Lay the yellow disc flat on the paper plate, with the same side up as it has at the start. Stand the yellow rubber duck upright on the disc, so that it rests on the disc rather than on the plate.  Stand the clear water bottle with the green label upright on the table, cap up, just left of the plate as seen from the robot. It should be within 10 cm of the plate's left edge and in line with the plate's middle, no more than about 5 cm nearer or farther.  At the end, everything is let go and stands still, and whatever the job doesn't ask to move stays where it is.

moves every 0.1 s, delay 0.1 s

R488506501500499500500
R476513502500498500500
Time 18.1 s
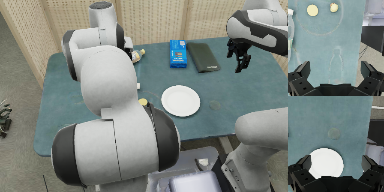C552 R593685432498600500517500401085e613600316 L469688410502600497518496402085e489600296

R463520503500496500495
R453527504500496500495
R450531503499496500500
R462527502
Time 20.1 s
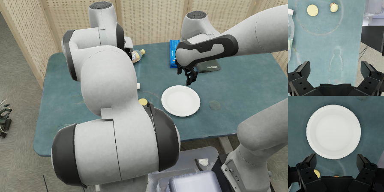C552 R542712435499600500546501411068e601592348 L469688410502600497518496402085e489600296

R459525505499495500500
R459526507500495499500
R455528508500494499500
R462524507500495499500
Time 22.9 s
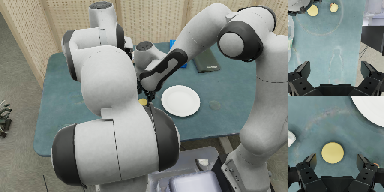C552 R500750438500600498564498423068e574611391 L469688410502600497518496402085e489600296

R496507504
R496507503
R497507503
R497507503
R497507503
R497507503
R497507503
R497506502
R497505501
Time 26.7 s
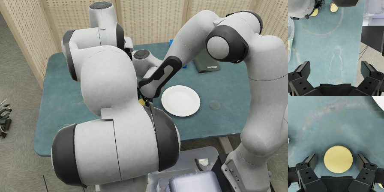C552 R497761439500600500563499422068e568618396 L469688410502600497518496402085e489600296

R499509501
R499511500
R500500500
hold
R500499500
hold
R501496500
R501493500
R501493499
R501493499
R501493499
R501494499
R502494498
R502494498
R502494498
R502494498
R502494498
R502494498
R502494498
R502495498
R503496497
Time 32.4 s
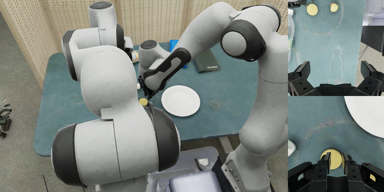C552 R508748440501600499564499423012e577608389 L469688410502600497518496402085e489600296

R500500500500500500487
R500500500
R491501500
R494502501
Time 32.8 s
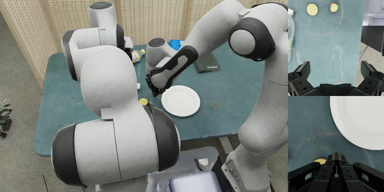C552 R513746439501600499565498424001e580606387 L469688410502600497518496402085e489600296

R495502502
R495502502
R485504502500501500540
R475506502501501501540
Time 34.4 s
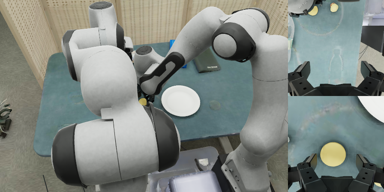C552 R499757437500600497564498423066e571614394 L469688410502600497518496402085e489600296

R493515510503500500500
R493513510503501500500
R494511510504501500500
R494509510504501500500
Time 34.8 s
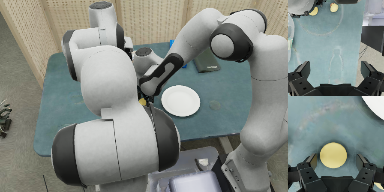C552 R499759437500600497564497423066e570616395 L469688410502600497518496402085e489600296

R494507509504500500500
R494506509504500500500
R494506509504500500500
R494506509504500500500
R494506509504501500500
R494506509503501500500
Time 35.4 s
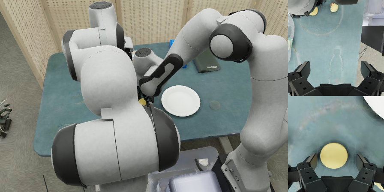C552 R498759438500600498564498423066e570616395 L469688410502600497518496402085e489600296

R495506507
R496505507
R497505506
R497504506
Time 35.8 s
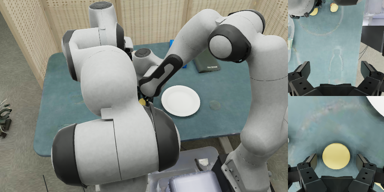C552 R498759438500600498563499423066e569617395 L469688410502600497518496402085e489600296

R497504506
R497504506
R497504506
R497504505
R497504504
R498503503
R498502502
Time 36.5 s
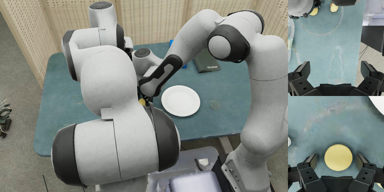C552 R498760439500600499563499422066e569617396 L469688410502600497518496402085e489600296

R498502502
R499501502
R499501502
R499501501
R499501501
R498501501501500500460
R499501501501500500460
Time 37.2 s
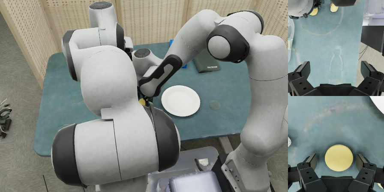C552 R497760439500600499563499422063e569617396 L469688410502600497518496402085e489600296

R499501501501500500460
R499501501501500500460
R501503499501500500460
R501503499501500500460
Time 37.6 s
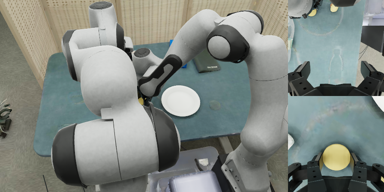C552 R497760440500600500563500422044e569617396 L469688410502600497518496402085e489600296

R501503499500500500460
R501503499
R501503499
R501503499
R501503499
R503492499
R504482499
R514470498
R523459498500499500490
R538457496
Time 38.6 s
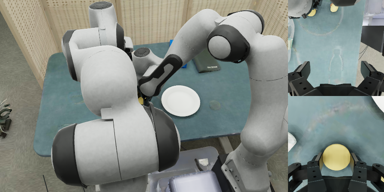C552 R497757441499600501563501422044e570615394 L469688410502600497518496402085e489600296

R550460493499498499490
R552468490498497499490
R555476488498497499490
R555482487498496499490
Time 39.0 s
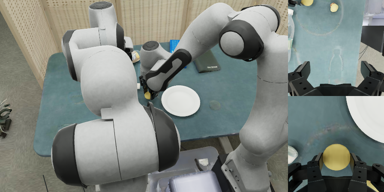C552 R509750443500600502563501422044e577609390 L469688410502600497518496402085e489600296

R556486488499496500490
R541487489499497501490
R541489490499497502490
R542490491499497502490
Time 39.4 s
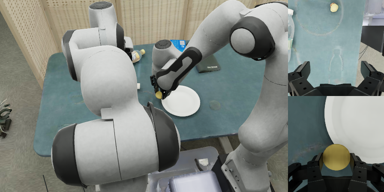C552 R522749442502600501564500423044e583605387 L469688410502600497518496402085e489600296

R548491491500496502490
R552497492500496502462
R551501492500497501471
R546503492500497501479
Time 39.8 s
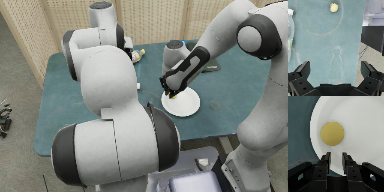C552 R535750441501600501566500425012e587603385 L469688410502600497518496402085e489600296

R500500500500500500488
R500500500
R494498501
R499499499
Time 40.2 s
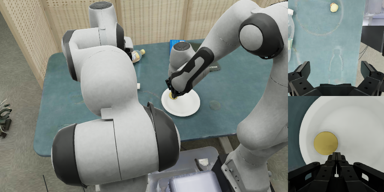C552 R538751441501600501566500425001e588602385 L469688410502600497518496402085e489600296

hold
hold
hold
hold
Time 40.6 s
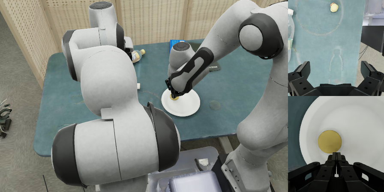C552 R538751441501600501566500425001e588602385 L469688410502600497518496402085e489600296

R501499502500495500527
R502500503500491500527
R502500505500483500535
R503501506499477500526
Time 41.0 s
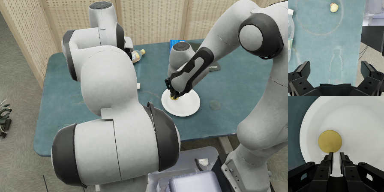C552 R538751441501600501570500429021e588602385 L469688410502600497518496402085e489600296

R503501507499473500527
R503502508499472500518
R502502507499471500517
R501503506499470500508
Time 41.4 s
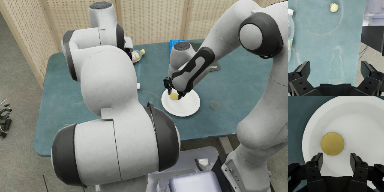C552 R540752443501600502585500448048e589603386 L469688410502600497518496402085e489600296

R500503505498470500515
R500503505498470500508
R500502505498470500506
R501502505498470500500
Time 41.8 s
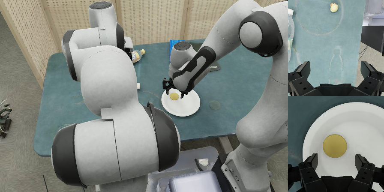C552 R540753444501600501597499474063e589603388 L469688410502600497518496402085e489600296

R501502505498470500500
R501502505498470500500
R501503504498470500500
R501503504498470500500
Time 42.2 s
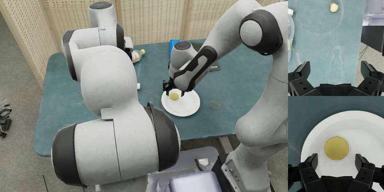C552 R540753445500600501600500502063e591604390 L469688410502600497518496402085e489600296

R501503504498470500500
R501503504499470500500
R501503504499470500500
R501504504498470500500
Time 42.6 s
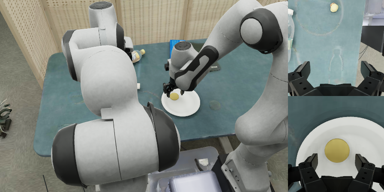C552 R541755446501600501594499533063e592605393 L469688410502600497518496402085e489600296

R500504504498471500500
R500504504498473500500
R500504504498477500500
R500504503498480500500
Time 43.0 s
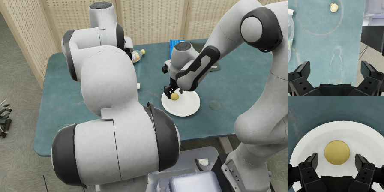C552 R541756446500600501584499554063e593606395 L469688410502600497518496402085e489600296

R501506503499485500500
R501507503499490500500
R500508503499493500500
R500506504499495500500
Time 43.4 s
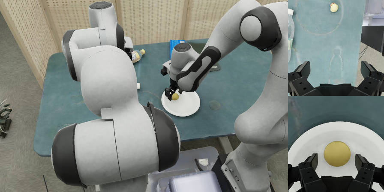C552 R541758446501600500580499560063e593607396 L469688410502600497518496402085e489600296

R501504504499496500500
R501502505499497501500
R502501505
R502500505
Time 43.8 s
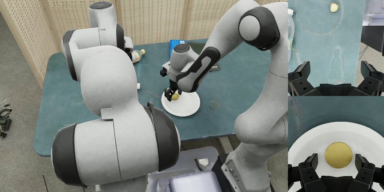C552 R540759446501600500579500561063e593608398 L469688410502600497518496402085e489600296

R502500504
R502500504
R501500503
R500500502
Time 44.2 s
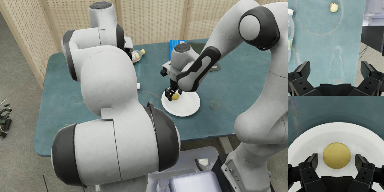C552 R541759447501600500579500562063e594608398 L469688410502600497518496402085e489600296

hold
hold
hold
hold
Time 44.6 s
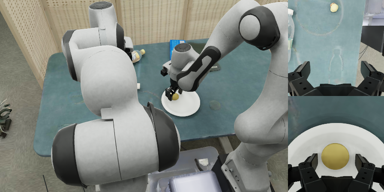C552 R541759447500600500578500563063e594609398 L469688410502600497518496402085e489600296

hold
hold
hold
hold
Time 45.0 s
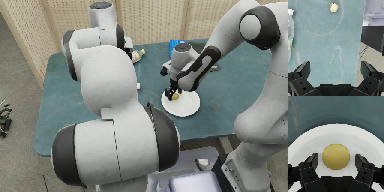C552 R541759447500600499577501563063e594609398 L469688410502600497518496402085e489600296

hold
R501499500500500499460
R501499500500500499460
R501499500500500499460
R501499500500500499460
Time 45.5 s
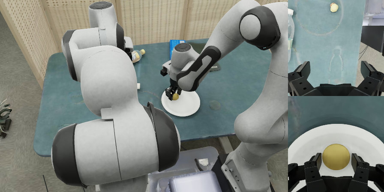C552 R541759447500600500577501563045e594609398 L469688410502600497518496402085e489600296

R501500499500500499460
R501500499500500499460
R501500499500500499460
hold
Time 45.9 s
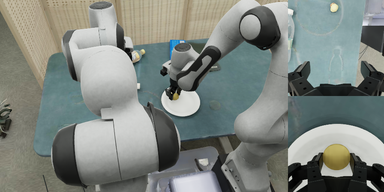C552 R541759447500600499577500563045e594609398 L469688410502600497518496402085e489600296

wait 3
R501497499
R502494498
R506493494
R510492490
R514492485
R516492482
R517492482
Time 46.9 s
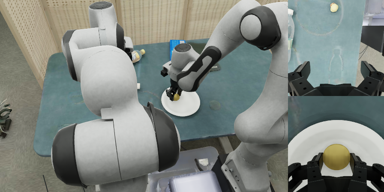C552 R542759445501600499577500564045e594608397 L469688410502600497518496402085e489600296

R514492486
R511493488
R509495490
R509496490502501503490
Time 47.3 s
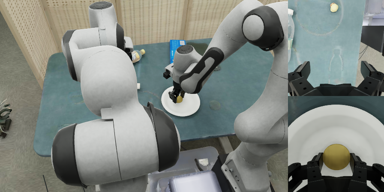C552 R546759442503600498577499564045e595606395 L469688410502600497518496402085e489600296

R508496491502501503490
R508498493502501503490
R508500493
R507500494
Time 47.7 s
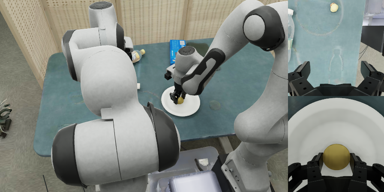C552 R546759441502600498577500563045e595606395 L469688410502600497518496402085e489600296

R507499495
R507499495
R507499495
R507499495
R507499495
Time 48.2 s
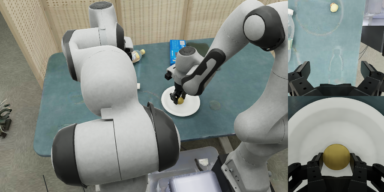C552 R547759440501600499578500563045e596606394 L469688410502600497518496402085e489600296

R506499496
R505499497
R503499499
hold
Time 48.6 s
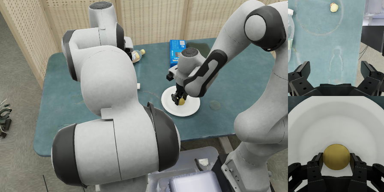C552 R548759439500600499578501563045e596605393 L469688410502600497518496402085e489600296

R500499502
R500499503
R499499503
R499499503
R499499503
R499499503
R499499503
R499499503
R499499503
R499499502
R499499502
R499499502
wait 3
R499500501500500500519
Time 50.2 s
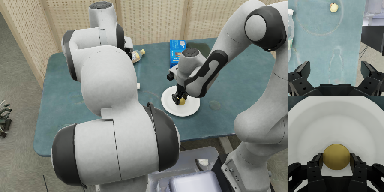C552 R548759439500600500578500563045e596605393 L469688410502600497518496402085e489600296

R499500501500500500519
R499500501500500500519
R499500500500500500513
hold
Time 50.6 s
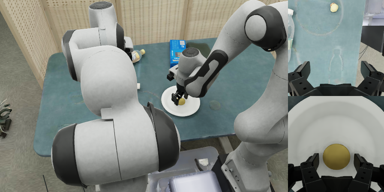C552 R548759439500600500578500563064e596605393 L469688410502600497518496402085e489600296

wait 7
R498490500 L499508510500501501500
R497480499 L499516520500502503500
R494474497500505499500 L498526531500503505500
R494470493499510499500 L498532539500504507500
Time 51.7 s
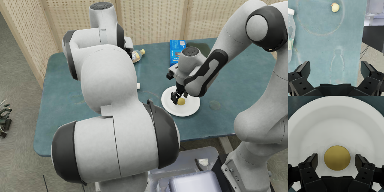C552 R546756440499600501579501562064e596603391 L469690413500600498517498402085e489598300

R494471489498513498500 L497535542499505509500
R494475485498515498500 L496535545499505510500
R494480483498517498500 L495533547499504511500
R493483481498519498500 L495532549499504511500
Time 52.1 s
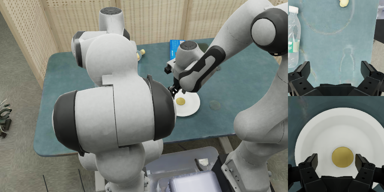C552 R543748440498600502585501552064e596600384 L469700423492600498511499401085e487594313

R496489483498515498500 L495523538500503508500
R494492482498515498500 L495524538500503508500
R492493482498516498500 L493525540500503509500
R489493480497518498500 L493528544501504511500
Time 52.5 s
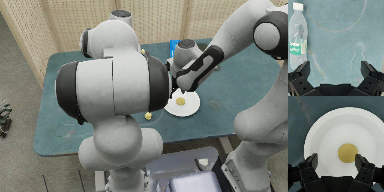C552 R540745438499600502592500540064e595599380 L468708432484599498507499400085e486592328

R487494480497519498500 L494532548501505511500
R486494480497520498500 L496535549501505511500
R485495481498520499500 L496536550501505511500
R489496485498515499500 L497527539501503507500
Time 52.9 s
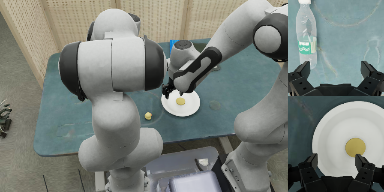C552 R536744435499600502597501523064e593598378 L467716442472596500500500400085e484593342

R489497485498515499500 L497528539501502507500
R489497485497517499500 L496530539501502507500
R487497485497519499500 L496533543502503508500
R489498487497514498500 L498528535501502506500
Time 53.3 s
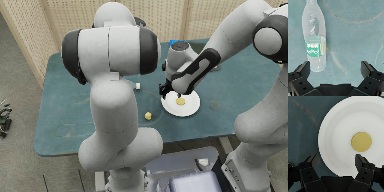C552 R533743432499600502600501508064e592598377 L466725452464593501496499400085e482597356

R488498486498515498500 L500533534501502505500
R486498486498518498500 L500537534502502505500
R486499486498518498500 L501537533502503505500
R484499485498521498500 L502540528502502504500
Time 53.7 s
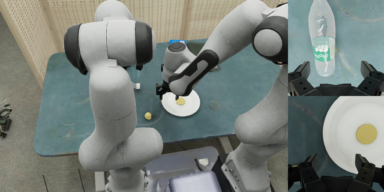C552 R529743430499600502600501495064e591598377 L465733457460592502493499400085e480600366

R482500485498524498500 L502541524502501503500
R480500484497526498500 L501530519
R478501484497527498500 L500519515
R476503484497528499500 L499509513
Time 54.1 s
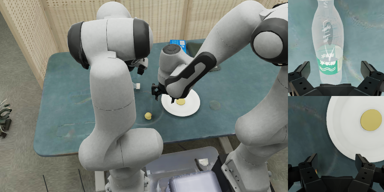C552 R523742426499600502596501472064e589598376 L466742460458591501492498400085e479605374

R475504483497529499500 L499502512
R473507482497529498500 L500500511
R471509481497528498500 L500501510
R472511482497525498500 L500501509
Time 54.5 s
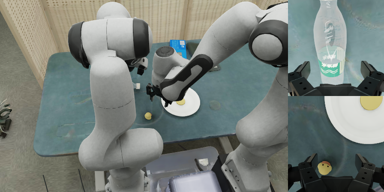C552 R516741422499600502585502447064e587599376 L465743461458591502492498400085e479606375

R475512484497521498500 L500502508
R479513487497517498500 L500502508
R485512490497513497500 L500502508
R489513493497508497500 L500502508
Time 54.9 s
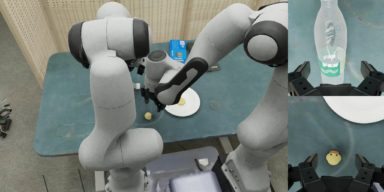C552 R509743418498600502574502433064e584600378 L465743461458591502492498400085e479606376

R492514494498505497500 L500502508
R493514495498503497500 L501502507
R493515495498503498500 L501503505
R493514495498503498500 L501502503
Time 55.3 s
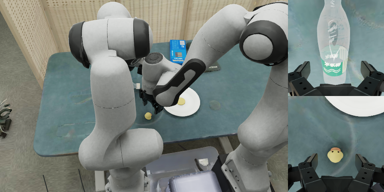C552 R507745417499600501573501431064e582602380 L465743463457590503492500400085e479606376

R492514495498502498500 L500502501
R493512496
R494510496
R496508497
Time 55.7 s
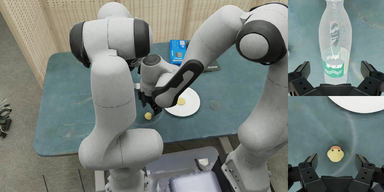C552 R506747416500600500572501431064e581603381 L466743463457590503492500400085e479607377

R497507498
R497506498
R497506498
R497506497
R498506497
